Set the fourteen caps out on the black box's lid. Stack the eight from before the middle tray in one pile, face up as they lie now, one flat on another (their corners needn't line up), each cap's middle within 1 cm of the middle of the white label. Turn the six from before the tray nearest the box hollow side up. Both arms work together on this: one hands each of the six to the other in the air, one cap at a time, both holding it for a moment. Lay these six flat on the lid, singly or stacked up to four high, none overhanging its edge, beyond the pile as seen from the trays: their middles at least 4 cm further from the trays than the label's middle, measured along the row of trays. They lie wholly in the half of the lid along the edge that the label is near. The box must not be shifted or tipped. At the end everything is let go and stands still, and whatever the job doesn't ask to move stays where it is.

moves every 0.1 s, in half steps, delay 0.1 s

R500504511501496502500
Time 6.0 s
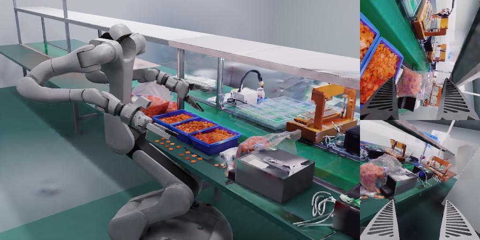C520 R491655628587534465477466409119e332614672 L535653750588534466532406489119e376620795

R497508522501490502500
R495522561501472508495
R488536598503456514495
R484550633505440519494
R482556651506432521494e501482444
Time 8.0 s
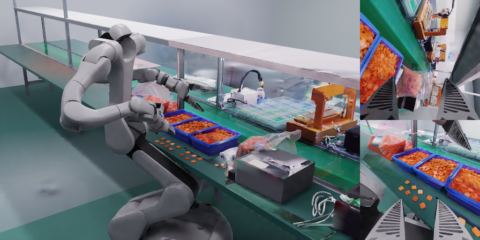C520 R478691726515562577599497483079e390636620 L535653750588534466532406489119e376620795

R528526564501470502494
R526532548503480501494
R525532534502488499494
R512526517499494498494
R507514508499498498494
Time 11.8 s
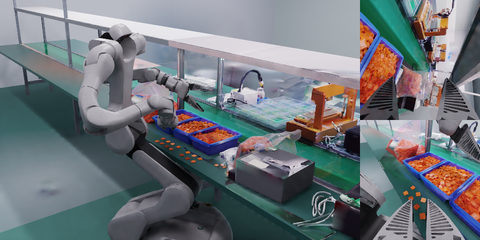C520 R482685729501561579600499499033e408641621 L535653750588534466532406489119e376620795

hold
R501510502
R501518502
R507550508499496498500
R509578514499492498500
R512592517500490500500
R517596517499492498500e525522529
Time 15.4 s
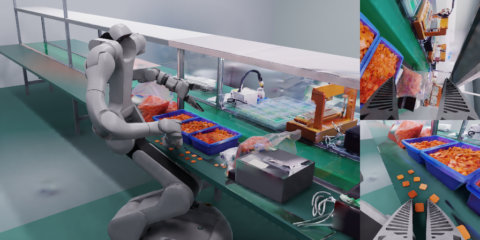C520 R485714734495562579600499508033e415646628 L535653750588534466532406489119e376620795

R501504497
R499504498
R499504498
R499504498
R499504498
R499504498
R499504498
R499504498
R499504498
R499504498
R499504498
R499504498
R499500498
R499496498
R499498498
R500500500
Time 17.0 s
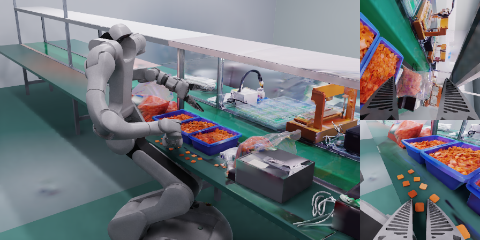C520 R485714734495562578600499508033e416646628 L535653750588534466532406489119e376620795

R500500500501500502495
R500500500501500502495
R500500500500500500494
R498500501500500500494
R498500501500500500494
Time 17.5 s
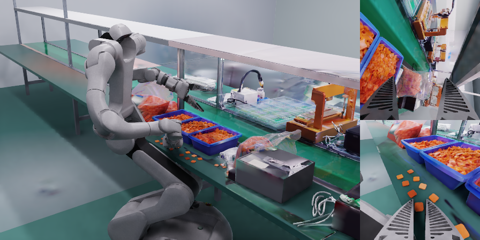C520 R485714734495562578600499508024e416646628 L535653750588534466532406489119e376620795

R498500501500500500494
R498500501500500500494
R498500501500500500494
R500500500500500500495
R500500500500500500495
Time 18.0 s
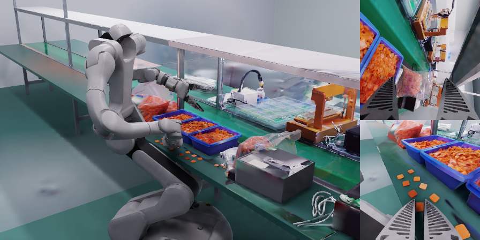C520 R485714734494562578600499508019e416645627 L535653750588534466532406489119e376620795

R500500500500500500507
hold
hold
hold
R500498500500500500514
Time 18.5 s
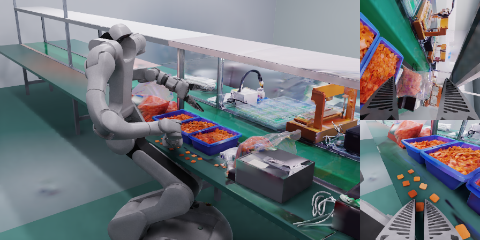C520 R485714734494562578600499508019e416645627 L535653750588534466532406489119e376620795

R500498500500500500513
R500496500500500500509
R500494500
R502496499
R502498499
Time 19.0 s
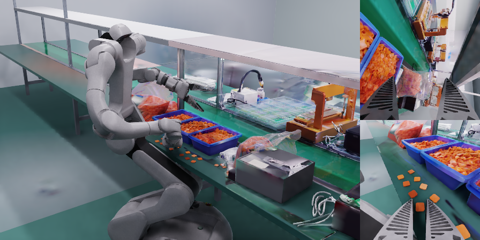C520 R484714734494562578600499508031e416645627 L535653750588534466532406489119e376620795

R502500499
R501502502
R501500502502500499495
R501498502502500499495
R499498503502500499494
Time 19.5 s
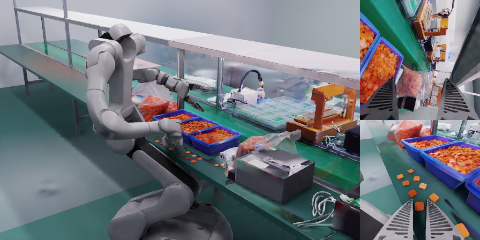C520 R485714734495562578600499508028e416645627 L535653750588534466532406489119e376620795

R499498503501500502494
R499500503501500502494
R498500501500500500494
R498498501500500500494
R500500500500500500494
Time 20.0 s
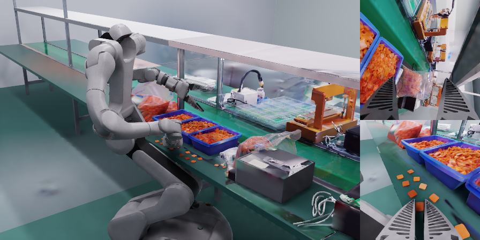C520 R485714734495562579600499508019e416645627 L535653750588534466532406489119e376620795

R502500499500500500495
R502500499500500500494
R502500499500500500495
R502500499500500500495
R501500497500500500507
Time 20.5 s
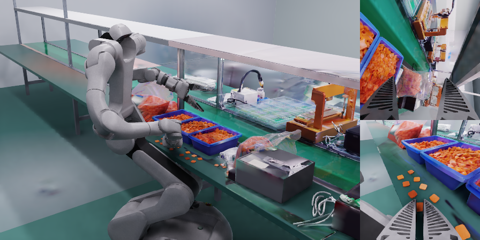C520 R485714734494561579600499508016e416645627 L535653750588534466532406489119e376620795

R501500497
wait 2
R499496498500500500508
R499492498
R503472490500502500500
R508454480500506500500
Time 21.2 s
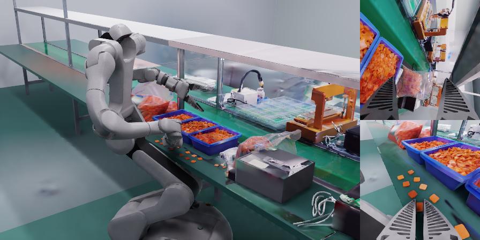C520 R485713733495561579600499507016e415645626 L535653750588534466532406489119e376620795

R534444452500520500500
R556442431500534500500
R572450410498552501500
R580454399497562503500
R578460393498566505500
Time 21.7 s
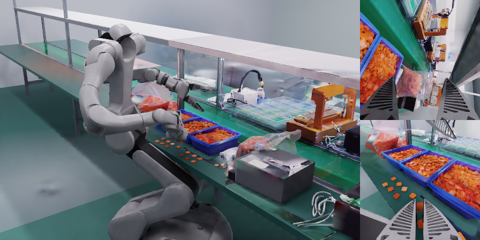C520 R501697718519560577597498477016e408638618 L535653750588534466532406489119e376620795

R578460393499566503500
R575462396499566503500
R576462398499566504500e473518520
R577462402499564504500e497548544
R575464413502564506500
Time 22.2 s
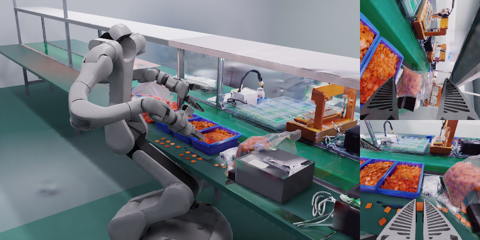C520 R526683689560561552567497425016e399634616 L535653750588534466532406489119e376620795

R583454413501558504500
R589444411502550499500
R597446403501532497500
R596456401502518499500e578474474
R584472402499508498500e553452447
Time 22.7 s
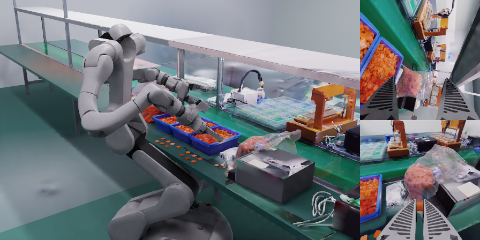C520 R547673665575562524531500405016e412645627 L535653750588534466532406489119e376620795

R573486401
R544498433
R526498459
R510502486
R504500494
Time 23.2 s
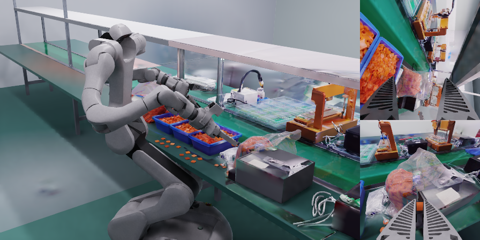C520 R559671649576562522528499404016e419638619 L535653750588534466532406489119e376620795

hold
hold
R505500496
R510502492
R529504475
R548508462
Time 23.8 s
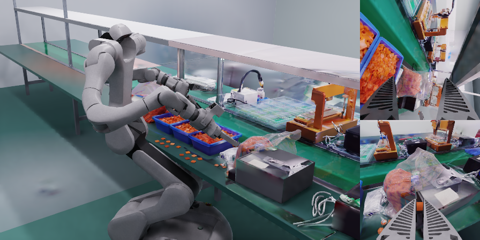C520 R560672648575562522529499404016e421637619 L535653750588534466532406489119e376620795

R567506444
R577506436
R580504433
R578502438
R560506455
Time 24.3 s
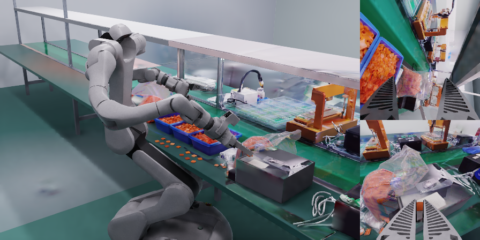C520 R577678632575562522528499404016e431633618 L535653750588534466532406489119e376620795

R542510470
R521518488
R509518497
R503514503
R501512504
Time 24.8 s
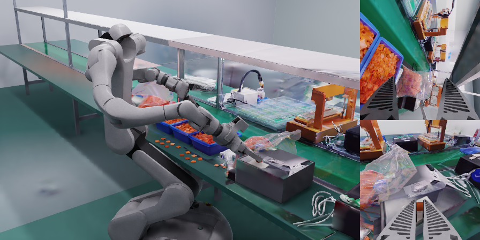C520 R583681628576561521528499404016e437632619 L535653750588534466532406489119e376620795

R499510504500500500517
R499508503500500500517
R499506503500500500511
hold
hold
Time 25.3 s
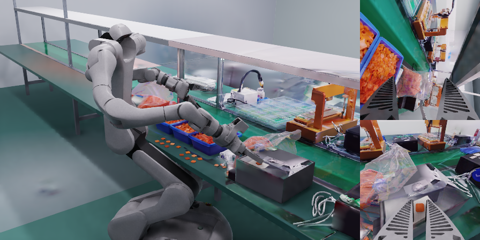C520 R583682628576561522528499404031e436632620 L535653750588534466532406489119e376620795

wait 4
R500496500
R500492500
R495480504
R489468506
R465464534
R442470557501498502500
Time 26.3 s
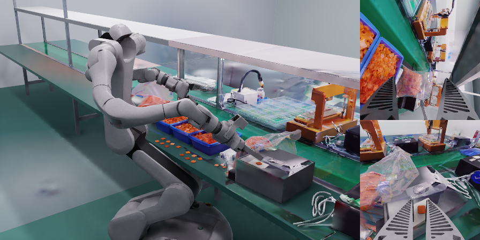C520 R581677630577561521528498404031e435632619 L535653750588534466532406489119e376620795

R411486589501492504500
R393492604501488504500
R382504615501484504500
R383510617499482504500
R388528619499480504500e430524512
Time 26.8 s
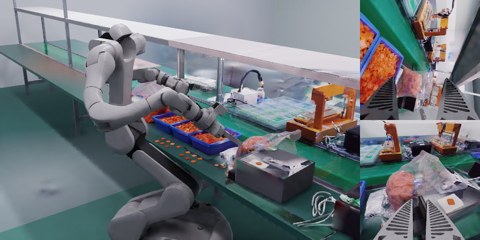C520 R557671656574561529537499407031e418636618 L535653750588534466532406489119e376620795

R394540619501480502500e431524516
R399552621501480502500
R405554619501480502500
R406556621501480502500
R407554621501480502500
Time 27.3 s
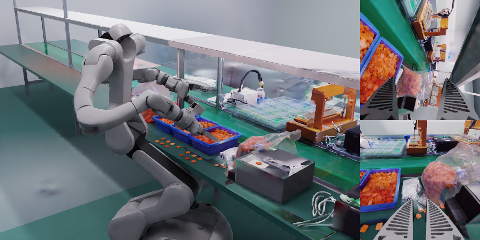C520 R536681683568561540551499414031e404641621 L535653750588534466532406489119e376620795

R407552621501480502500
R411550619501482502500e456520531
R411548619500482500500e460520536
R408548622501480502500
R411546619503482501500
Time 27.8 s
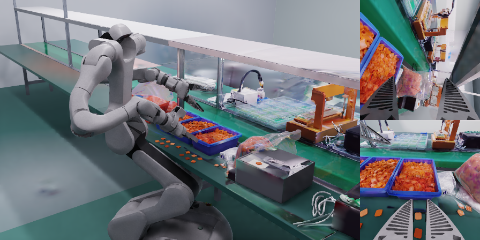C520 R513694713560562551565498424031e393645628 L535653750588534466532406489119e376620795

R418542615502484499500
R432546599502486499500
R449548582502490499500
R475546549e488516532
R493542528
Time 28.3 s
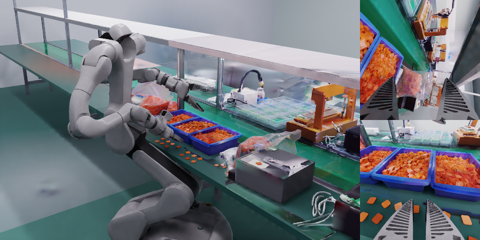C520 R496708738554561558574498433031e387648635 L535653750588534466532406489119e376620795

R495530515
R495518508
R497508503
R495504504
R497502503
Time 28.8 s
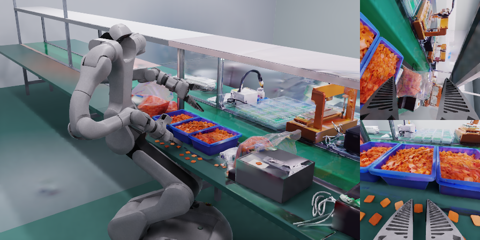C520 R496712740554561558574499432031e386649637 L535653750588534466532406489119e376620795

R497502503
hold
hold
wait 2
R498504501498502501500
R498508501498506501500
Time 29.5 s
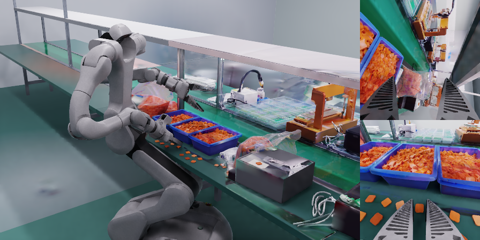C520 R495712741554561558574499433031e386649638 L535653750588534466532406489119e376620795

R497510499
R496510499
R499508498
R502504499
R502502499
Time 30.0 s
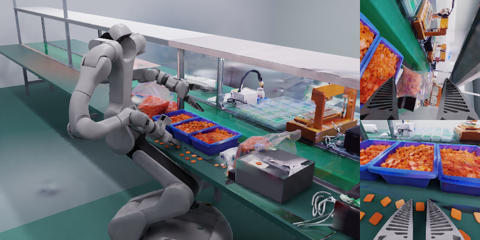C520 R495714741555562556572499431031e385650639 L535653750588534466532406489119e376620795

R500502500
R500502500500500500495
R499502498500500500495
R501500497500500500494
R499500498500500500494
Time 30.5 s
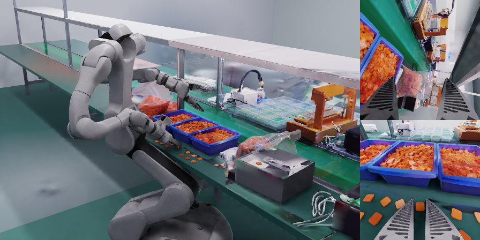C520 R495714741555562556572499431026e385650639 L535653750588534466532406489119e376620795

R499502498500500500495
R500502500500500500494
R500502500500500500494
R500500500500500500494
R500500500500500500494
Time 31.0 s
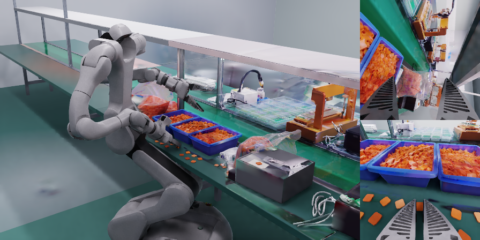C520 R495714741555562556572499431016e385650639 L535653750588534466532406489119e376620795

R500500500500500500495
R500500500500500500495
R500500500500500500507
hold
hold
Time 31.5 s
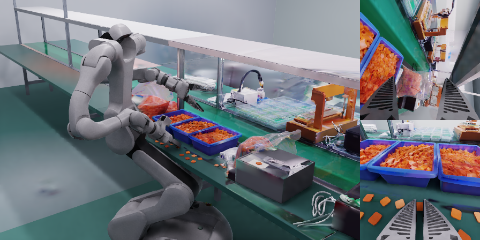C520 R495714741555562556572499431016e385650639 L535653750588534466532406489119e376620795

hold
R499494498500500500508
R497490499
R503472486
R509456473
R531446444501506502500
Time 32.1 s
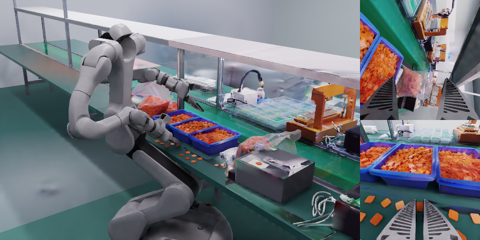C520 R496710739555561557572499431016e386649638 L535653750588534466532406489119e376620795

R551444418501512502500
R569446396500516500500
R574450388498520501500
R579452382498522501500e521502494
R582450381500522500500
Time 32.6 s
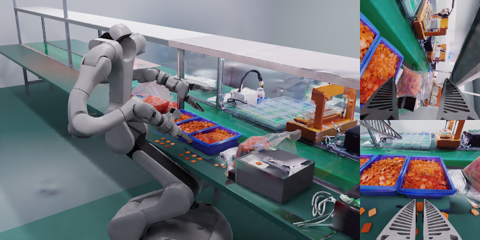C520 R513696715563561548562498422016e390647632 L535653750588534466532406489119e376620795

R580450386503520503500
R584450385501520502500
R591444382500522500500
R591442382500522500500
R594440379499524498500
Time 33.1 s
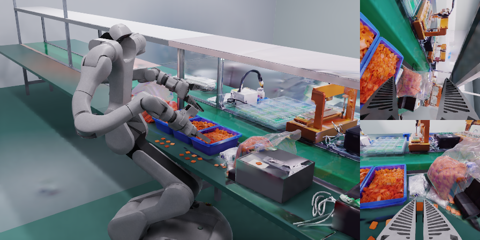C520 R534683685570562536546500411016e401647630 L535653750588534466532406489119e376620795

R596440376499524498500
R598452377500520500500
R606462377499518498500e578462461
R612480379501512497500e572450453
R618492372499508498500
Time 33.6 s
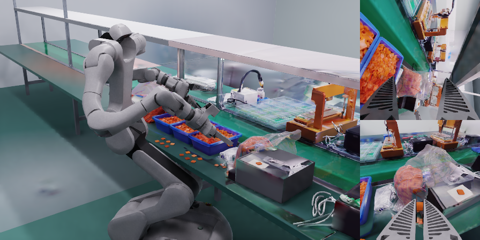C520 R557675655574562524531500405016e420643626 L535653750588534466532406489119e376620795

R614498374
R609494384
R582498415
R556500444
R528510477
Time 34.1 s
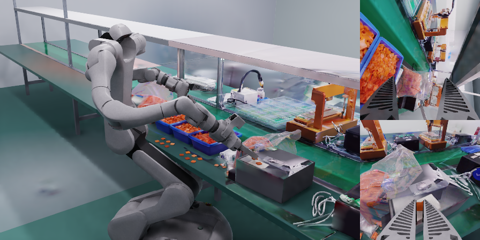C520 R580680629575563521528499404016e435634621 L535653750588534466532406489119e376620795

R514512493
R507508502
R503504501
R503500501499498498517
R501502502499498498517
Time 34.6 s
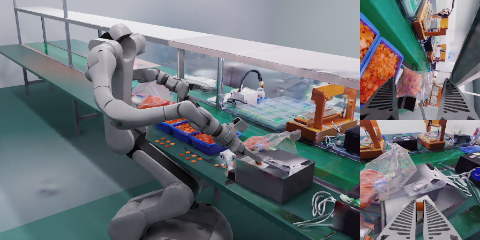C520 R582681628576562521528499404019e437634621 L535653750588534466532406489119e376620795

R500502500500500500510
hold
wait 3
R500496500
R500492500
R496476506
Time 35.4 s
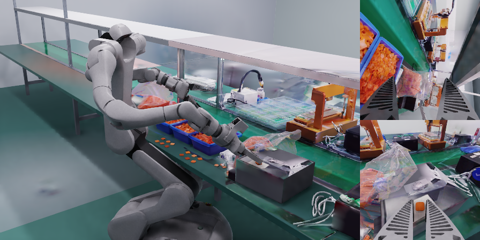C520 R582682628575562522528499404031e436634621 L535653750588534466532406489119e376620795

R491462512
R463460539
R436470565500498500500
R404486599501490502500
R388492613501484502500
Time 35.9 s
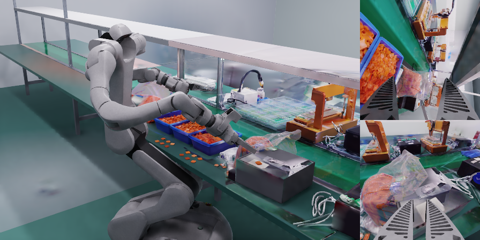C520 R574673638576561522529498404031e430635620 L535653750588534466532406489119e376620795

R380506622499478504500
R380516622499476504500
R383528619499476504500
R383542619499476504500
R386548620499476503500
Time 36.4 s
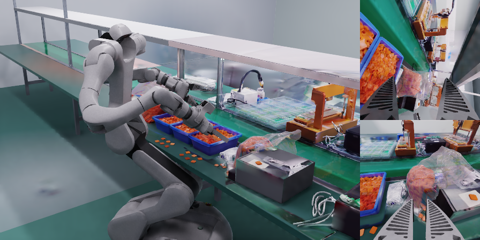C520 R546674668569563536547498412031e413639619 L535653750588534466532406489119e376620795

R390548618499476503500
R388554621499476503500
R392550618501476502500
R390548620501474502500
R392546618499474503500
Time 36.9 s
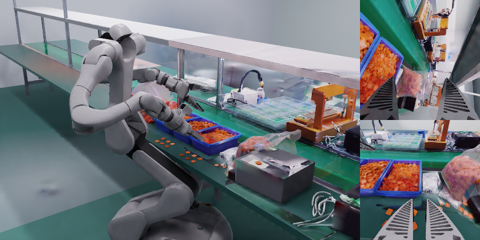C520 R519687698559564549564499424031e397640621 L535653750588534466532406489119e376620795

R392544620500476500500e458512524
R396542618500476500500e461514529
R390542625503476503500
R399538620501476502500
R414540603500482500500
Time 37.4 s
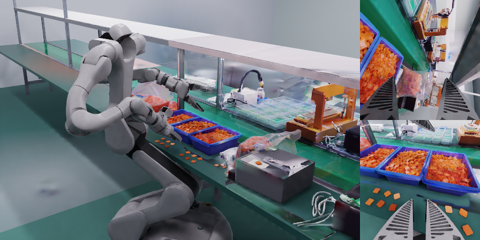C520 R491700727546566560580499439031e388642626 L535653750588534466532406489119e376620795

R436540587501486497500
R467542555502494499500
R492540531
R505526513
R505512507
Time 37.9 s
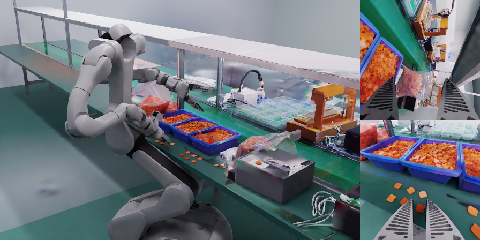C520 R479711743541566563584500446031e385646632 L535653750588534466532406489119e376620795

R505504502
R505500502
R503496501
R503496501
R503496501
R503496501
hold
R503502501
R504506499
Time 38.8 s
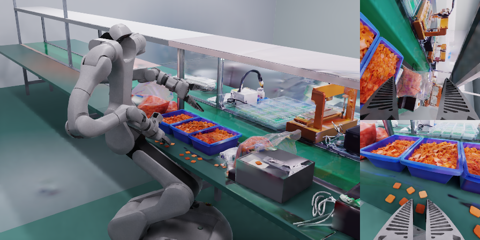C520 R479712744541566563584500446031e385646633 L535653750588534466532406489119e376620795

R502510499
R500508500
R499506503
R499504503
R499504503
